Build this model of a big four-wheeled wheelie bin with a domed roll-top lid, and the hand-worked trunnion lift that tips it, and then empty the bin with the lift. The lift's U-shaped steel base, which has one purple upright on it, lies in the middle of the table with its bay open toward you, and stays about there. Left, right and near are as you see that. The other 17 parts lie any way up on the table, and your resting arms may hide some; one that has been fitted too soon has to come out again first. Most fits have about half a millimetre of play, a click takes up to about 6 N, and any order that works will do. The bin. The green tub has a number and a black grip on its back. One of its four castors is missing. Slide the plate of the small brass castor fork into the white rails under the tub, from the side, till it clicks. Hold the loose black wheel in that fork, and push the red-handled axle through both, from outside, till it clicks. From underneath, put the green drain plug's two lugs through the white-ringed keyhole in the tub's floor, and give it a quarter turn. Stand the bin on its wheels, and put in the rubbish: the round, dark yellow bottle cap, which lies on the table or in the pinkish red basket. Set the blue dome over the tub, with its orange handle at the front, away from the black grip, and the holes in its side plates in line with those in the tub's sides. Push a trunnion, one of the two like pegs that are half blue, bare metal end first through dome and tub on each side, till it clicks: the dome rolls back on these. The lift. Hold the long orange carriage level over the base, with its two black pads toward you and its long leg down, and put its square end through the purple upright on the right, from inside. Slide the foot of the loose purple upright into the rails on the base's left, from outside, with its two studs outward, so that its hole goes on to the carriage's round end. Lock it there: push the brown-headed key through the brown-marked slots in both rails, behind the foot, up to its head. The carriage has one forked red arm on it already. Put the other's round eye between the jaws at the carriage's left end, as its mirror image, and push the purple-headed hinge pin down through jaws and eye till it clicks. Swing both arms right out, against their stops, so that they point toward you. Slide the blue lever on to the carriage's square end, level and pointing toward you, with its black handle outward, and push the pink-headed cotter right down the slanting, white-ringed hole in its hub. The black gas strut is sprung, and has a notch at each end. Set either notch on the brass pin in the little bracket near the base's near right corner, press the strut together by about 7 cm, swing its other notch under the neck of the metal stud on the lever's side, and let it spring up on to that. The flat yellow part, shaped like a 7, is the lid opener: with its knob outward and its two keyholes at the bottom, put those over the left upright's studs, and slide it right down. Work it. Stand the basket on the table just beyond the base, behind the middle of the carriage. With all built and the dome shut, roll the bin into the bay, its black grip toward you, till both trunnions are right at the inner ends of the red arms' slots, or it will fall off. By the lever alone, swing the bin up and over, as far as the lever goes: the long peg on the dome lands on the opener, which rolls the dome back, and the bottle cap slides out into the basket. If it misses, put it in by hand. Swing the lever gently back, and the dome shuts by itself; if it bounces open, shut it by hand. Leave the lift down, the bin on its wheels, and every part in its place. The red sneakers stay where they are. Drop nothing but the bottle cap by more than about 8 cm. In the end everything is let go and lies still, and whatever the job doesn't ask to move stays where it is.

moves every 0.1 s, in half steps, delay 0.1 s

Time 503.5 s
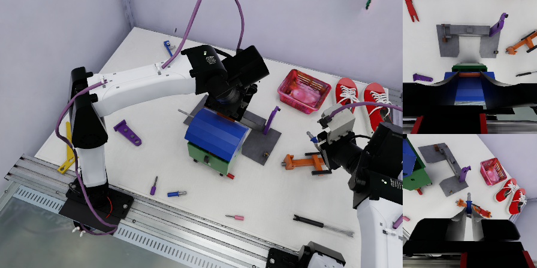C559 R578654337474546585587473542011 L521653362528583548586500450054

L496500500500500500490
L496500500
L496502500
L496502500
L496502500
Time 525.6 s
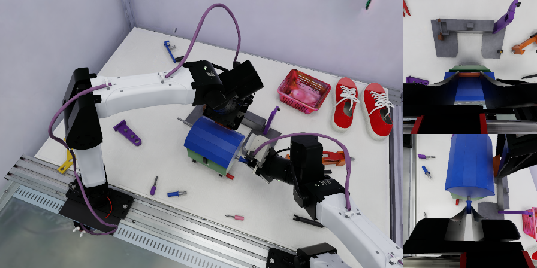C559 R532674334428544554547472584012 L520663362528584547586500449054

R501498508
R500498506
R500498506
R500498506
R500498506
R500498506
R500500506
R502498506
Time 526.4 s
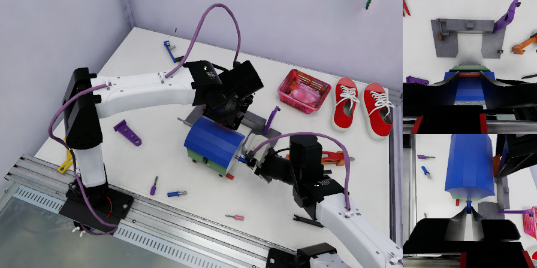C559 R532674334429544555548473584012 L520663362528584547586500449054

R502498506
R502498506
R502498506
R502498506
R502498506
R502498506
R502498506
R501498504
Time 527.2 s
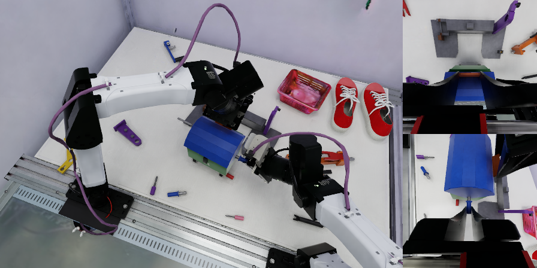C559 R532674334430544556549473583012 L520663362528583547586500449054

R501498504
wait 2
R501498504
R501498504 L502500499500500500518
L502500499500500500518
L500500500500500500517
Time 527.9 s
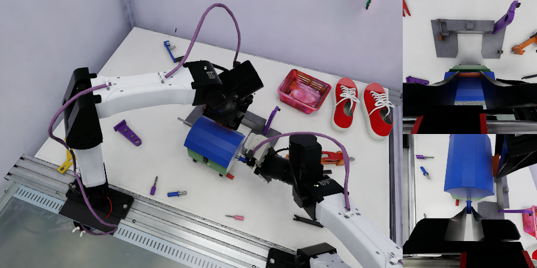C559 R532674335430544556549472583012 L520663362528583547586500449069

hold
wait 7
L495486491
L491472482
L478448465500502500472
L468422450502504499472
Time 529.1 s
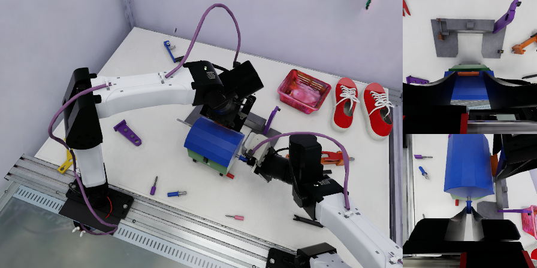C559 R532674335430544557549472582012 L520663361528584547586500449067

L451420437503512497479
L442430421502522493489
R505504502 L433436414500528489489
R510506503500506496490 L422452414500534489489
R510508505499506496490 L421468421502536493490
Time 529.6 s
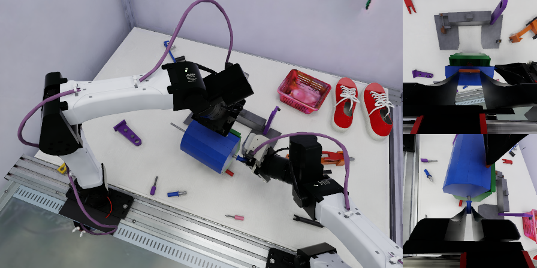C559 R530672334426541553546472585012 L510654350533582547582499443054

R517512504498508494490 L422476425504540494490
R522514507497512493490 L418482426506544493490
R528518513496518491490 L413488424507548495490
R535520519498522488490 L410494427505548496490
R543524524497526486490 L408506428506552498490
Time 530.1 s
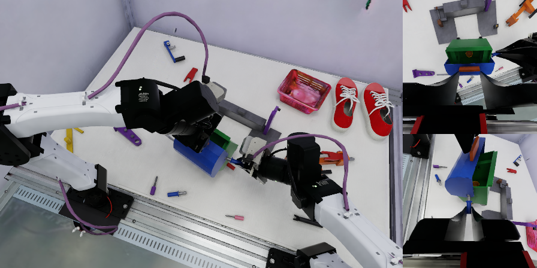C559 R527671332422538550542473587011 L497653339547578542571496429046

R539524519495522487490 L415524438507548497500
R519514506497510493490 L426550451510542503500
R509504501 L439562459510540503500
R505498502 L500500500500500500500
L500500500500500500500
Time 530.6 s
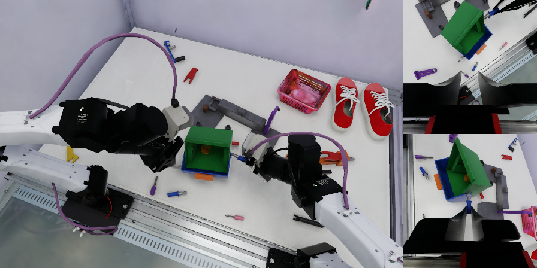C559 R532673335430543557549471582012 L481657329559574532552496415043

R502504495 L515488505
R503508492 L502510499
R503508490 L496508501
R503508490 L496510501
R503510490 L498512501
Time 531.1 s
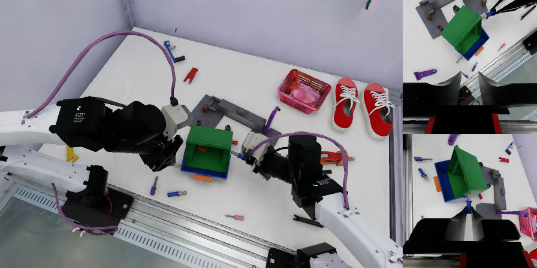C559 R532673336430542557549470582012 L483655330560573533553495416043

R503510490 L498512501
R503512490494500500490 L498512501
R503512490494500500490 L498512501
R505516490494494496490 L498512501
R509518490493490494490 L498510501
R517524487492480490490 L498508501
R520530484489472487490 L500506500
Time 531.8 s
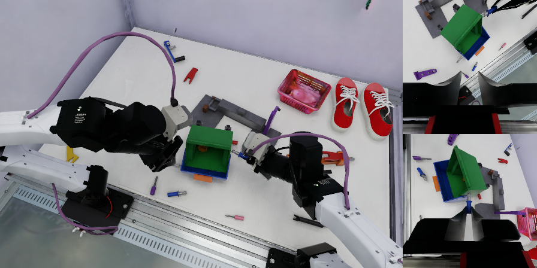C559 R533672337430542558548468582012 L483656330559574533553495416043

R520536475485464489490 L500506500
R517538466485456493490 L500506500
R511542466487456499490 L500506500
R504544466487456505490 L501506502
R492546469488464507490 L499506503
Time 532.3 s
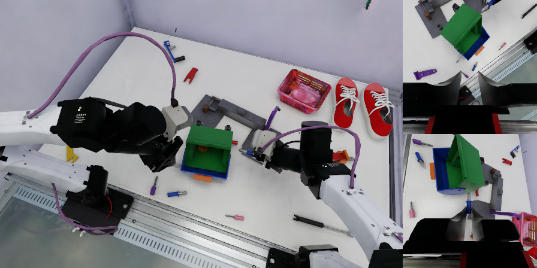C559 R539675339424547545531465589012 L483656329559574533553495415043

R487542471488472509490 L499504503
R484534474490480508490 L499504503
R485528478490486508490
R484526480490488508490
R483526483490490508490
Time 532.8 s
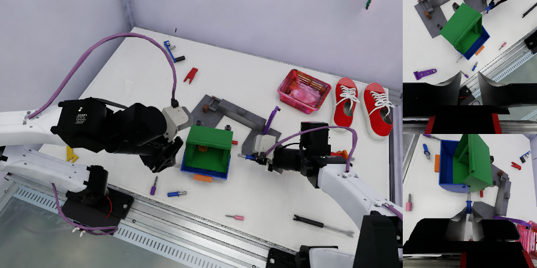C559 R538680339420546537523466591012 L483656329559574533553495415043

R484524480490492508490
R483520479490492508490
R480518476490492508490
R480520471486492508490
R481522467484494508490
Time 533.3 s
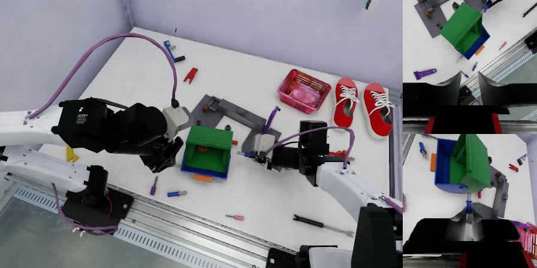C559 R538680342419545538522463590012 L483656329558574533553495415043

R484524463481494507490
R484524463481494507490
R485526461481494507490
R485526461481494507490
R485526461481494507490
R485526461479494508490
R485526461479494508490
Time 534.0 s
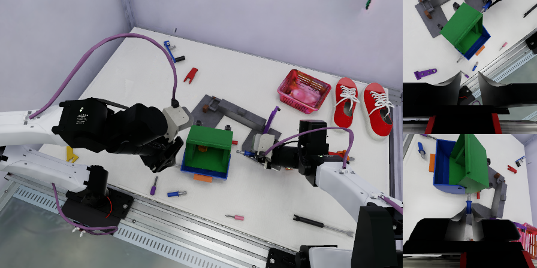C559 R538680342419544538522462590012 L483656330558574533553496416043

R486524463481494505490
R487524466481496505490
R489524466481496505490
R489524466481496505490
R492524467481496505490
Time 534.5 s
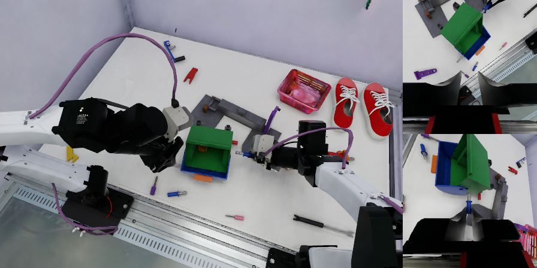C559 R537680341418544537521463590012 L483656330558574533554496416043

R492524467481496505490
R490524468481496505490
R492524467481496505490
R492524467482496505490
R492524467482496505490
R492524467482498505490
R492524467482498505490
R492524469482498505490
R491522471482496505490
R491520471482496505490
R491520471482498505490
R491520471484496504490
R491518471484496504490
R491520471484498504490
R491518471484498504490
R491520471484496504490
R491520471484498504490
R491520471484498504490
R491520471484498504490
R492518473484498504490
R494520472484498504490
R495518474484498504490
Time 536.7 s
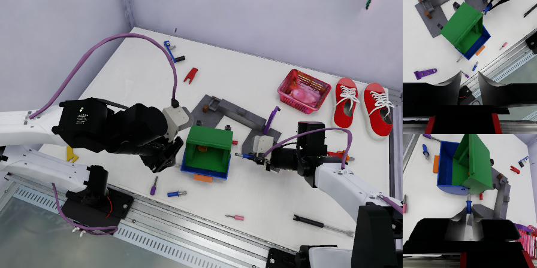C559 R537681341418544536521464591012 L483656330558574533554496416043

R495516476486498503490
R495516474486498503490
R495516476486498503490
R495516476486498503490
R495516476486498503490
R495516476486498503490
R495516476486498503490
R494514479489498504490
R495510482491498504490
R496506491494498502490
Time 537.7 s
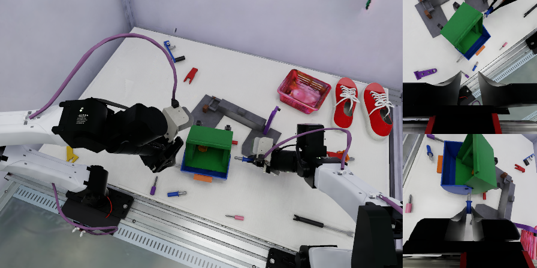C559 R536683338417545534521469593012 L483656330558574533554496416043

R497502497
hold
hold
hold
hold
R496498501
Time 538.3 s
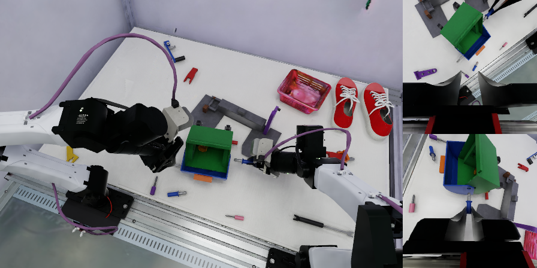C559 R536683337417545533521470593012 L483656330558574533554496416043

R496496501
R494494500
R493494503
R493494503
R495492504
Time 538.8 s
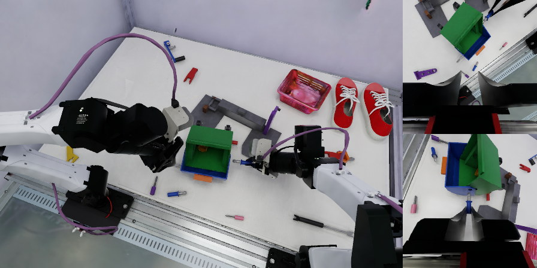C559 R535683337416545531520471594012 L483656330558574533554496416043

R498492507
R501492508
R504492509506504498490
R504492509506502498490
R504492509506502498490
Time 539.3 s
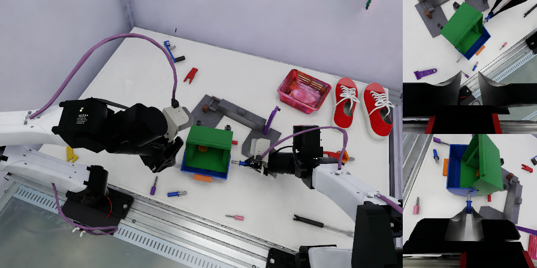C559 R534683336416545530520473594012 L483656330558574533554496416043

R504492509506502498490
R504492509506502498490
R504492509506502498490
R504492509506502498490
R504492509506502498490
R504492509506502498490
R504492509506502498490
R504492509506502498490
R504492509506502498490
R504494509506502498490
R503496507
R502498506
R501500504
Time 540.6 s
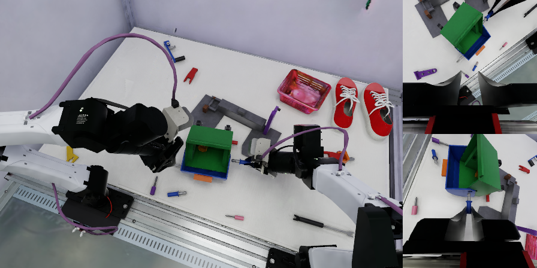C559 R534682337416545532520471594012 L483656330558574533554496416043

hold
hold
hold
hold
hold
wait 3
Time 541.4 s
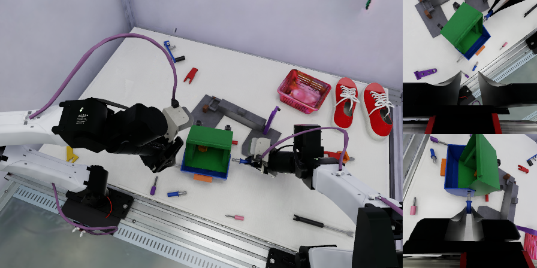C559 R534682337417545532520470593012 L483656330558574533554496416043

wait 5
R500500500
hold
hold
R498498501
R496500501
R496498501
R494498502
R494498502
R493498503
R493498503
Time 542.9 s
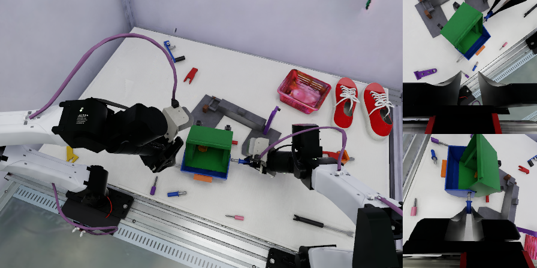C559 R533682337417545532520471594012 L483656330558574533554496416043

R495498504
R496500501
hold
hold
hold
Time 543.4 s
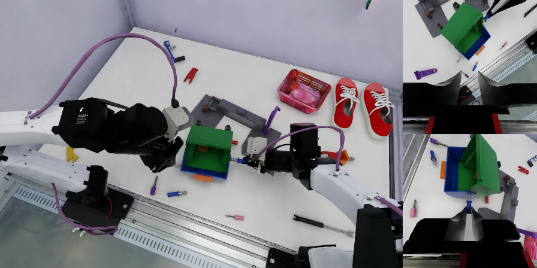C559 R532682338417545532520470593012 L483656330558574533554496416043

hold
R501500502
R501502504
R500502506501498502490
R502502510
R503502514
R504502516
R505500518
R507502519
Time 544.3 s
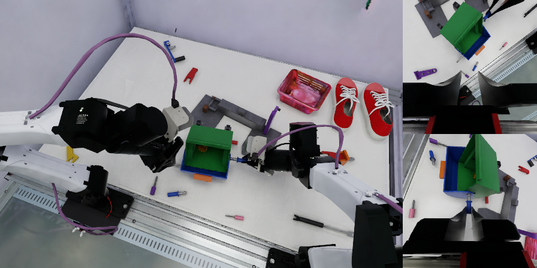C559 R532682339417545532520471594012 L483656330558574533554496416043

R507502519
R507502519
R507504519503496501490
R510504520
R512504519
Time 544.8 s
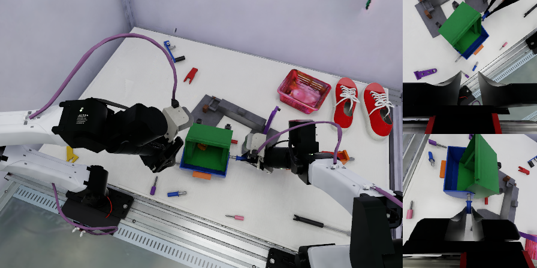C559 R532682340416544531519472594012 L483656330558574533554496416043

R511504517
R511504513
R511504511
R512504508
R512504508
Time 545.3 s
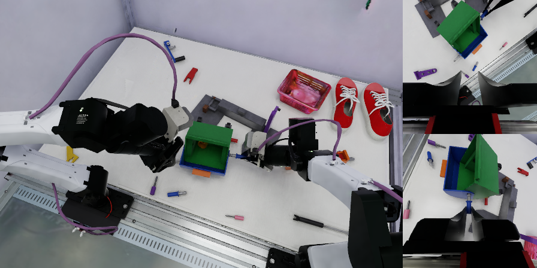C559 R532682341415544530519471594012 L483656330558574533554496416043

R512504508
R512504508
R512504508
R509504507
R506504504
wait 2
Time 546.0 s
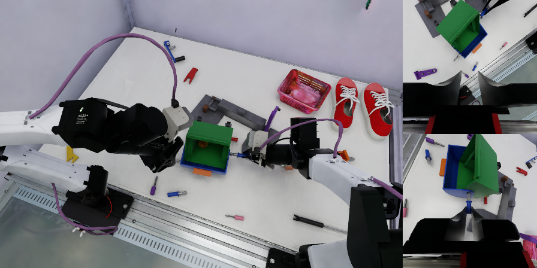C559 R533683343415544531519470594012 L483656330558574533554496416043

hold
L504494500501504504484
L510490503500508506484
L513488506500516517488
L517482506501522521500
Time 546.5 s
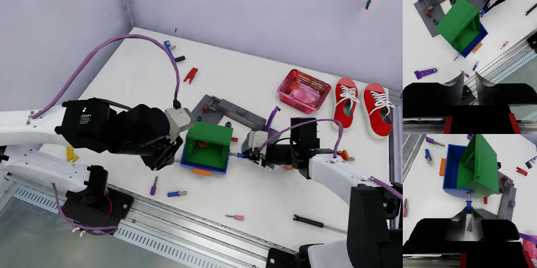C559 R533683343416544531518470594012 L483657330555577532553498415027

L521478509500530528500
L519484510498538533500
L518488514495542536500
L519490516493546537500
L519494516488550535500
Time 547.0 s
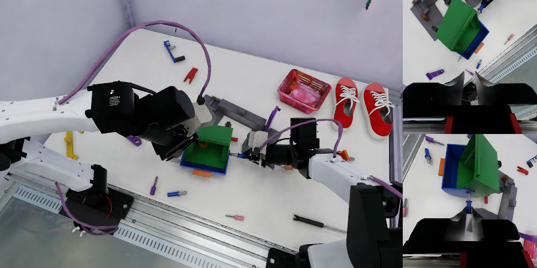C559 R533683343416544531519471594012 L489656334543587524539506408027

L522494517485552534500
L522498519479554529500
L525500520476556528500
L526504524472556523500
L525508527468556518500
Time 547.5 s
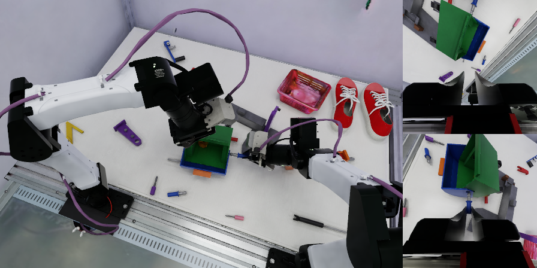C559 R533683343416544531519471594012 L495657341528596506515502401027

L523510526466552513500
L519510523465548509500
L512502508472538504500
L510500503475534501500
L506498498476530498500
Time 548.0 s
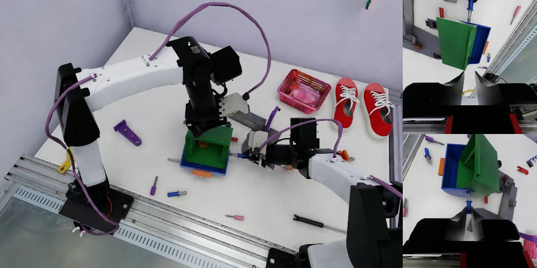C559 R533683343416544531519471594012 L501661349520597487495488401027

L507496502478524498500
L508500503478520498500
L504500500478518498500
L503498497480516497500
L502494493483514496500
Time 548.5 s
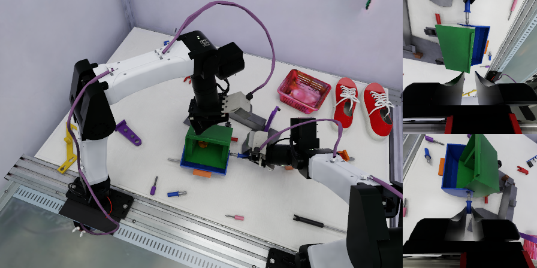C559 R533683343416544531519471594012 L503663352519596477486480403027

L502494493483512496500
L504494494483512496500
L505494496483510496500
L502494495484510497500
L498492490487508499500
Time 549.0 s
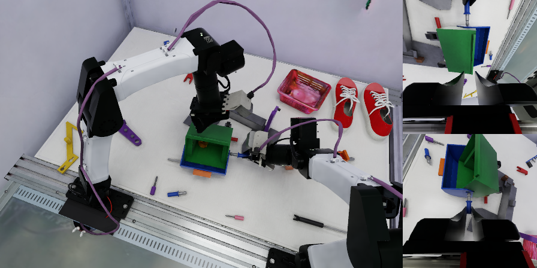C559 R533683343416544531519470594012 L504664354518595473482477404027

L499490485489506498500
L499488485489504498500
L499488485489504498500
L499488485489504498500
L497490486490504497500
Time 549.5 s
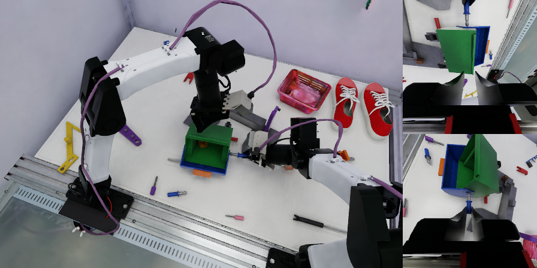C559 R533683343416544531519470594012 L504664354518594472480476405027

L497490486490504497500
L497490486490504497500
L497492486490504497500
L497492486490504497500
L497490486490504497500
L497490486490504497500
L497490486490502497500
L497490486490502497500
L497490486490502497500
L497490486489502498500
L497490486490502497500
L498492488491502499500
L498492490493504498500
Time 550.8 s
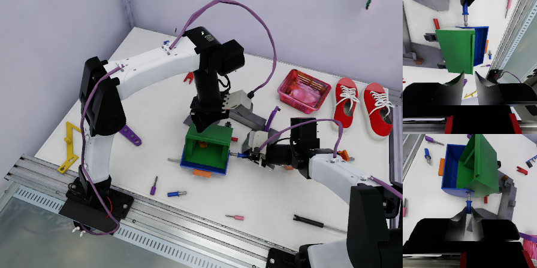C559 R533683343416544531519470594012 L504663354518594471480475405027

L498492490493504498500
L498492490493504498500
L498492490493502498500
L498492490493502498500
L499494492493502498500
L500494494
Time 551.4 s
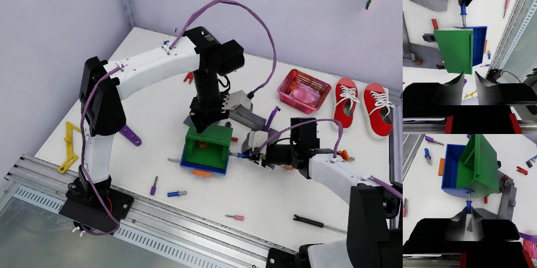C559 R533683343416544531519470594012 L503663353518593469479473406027

L500494496
L500494496
L500494496
L499496496
L499496496
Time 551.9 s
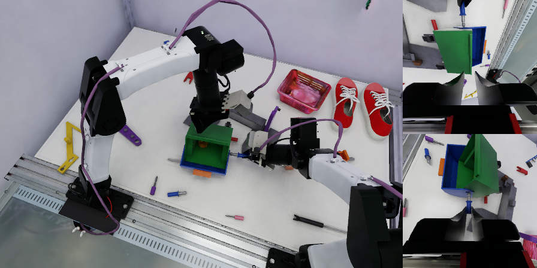C559 R533683343416544531519470594012 L503663353518593469479473406027

L499498496
hold
hold
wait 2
L500500496
L500502496
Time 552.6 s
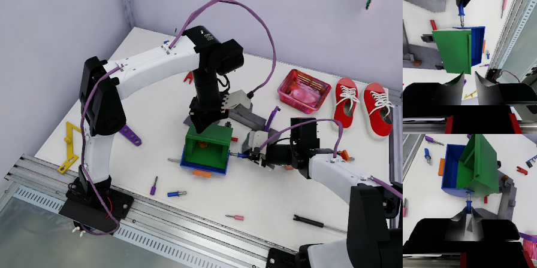C559 R533683343416544531519470594012 L503663353518593468478472407027

L502508495
L502512493
L503518490499498498500
L502522489
L503524486
L506518487
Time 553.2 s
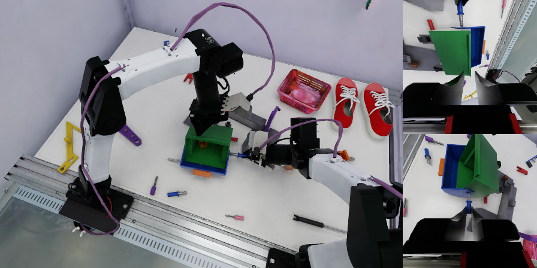C559 R533683343416544531519470594012 L503666352517592466479470407027

L507510489
L507506489502498495500
L506504487502498495500
L505506485
L505506485
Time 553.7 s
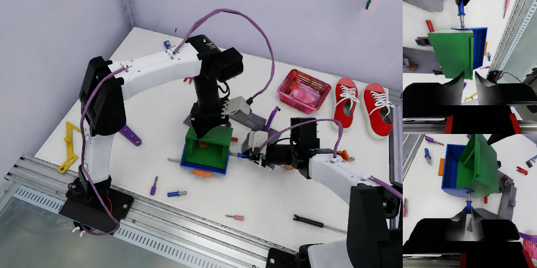C559 R533683343416544531519470594012 L504669352518592466478470407027

L505502485
L506500487502496495500
L503498486
L501496487
L501492487
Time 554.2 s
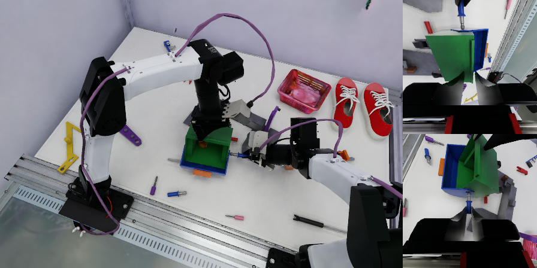C559 R533683343416544531519470594012 L504671351518592466479470407027

L502492489
L499492487
L499492487
L499492487
L499492487
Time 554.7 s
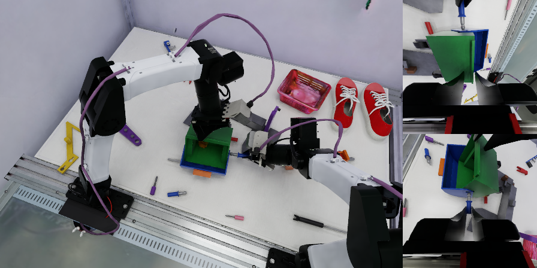C559 R533683343416544531519470594012 L504671351518592466479470407027

L499492487
L499492487
L499492487
L500492489
L499492492
L501496497
hold
